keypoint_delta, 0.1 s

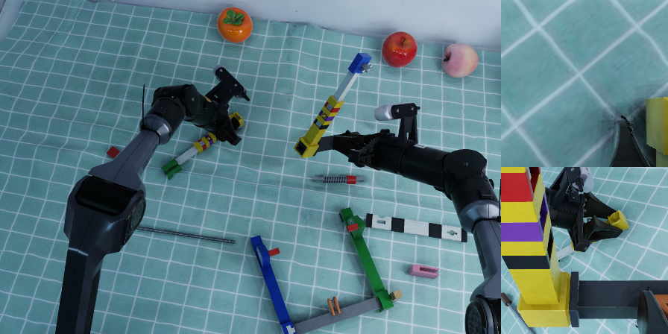R 166 836 430, -70 52 50, 71 57 41, 16. L -45 1005 565, 38 87 31, 64 0 -77, 41. Camera 1022, 0 91 42, 100 0 0

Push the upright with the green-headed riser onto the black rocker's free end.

R500500500511509506488491493 L506501501507497499502496507
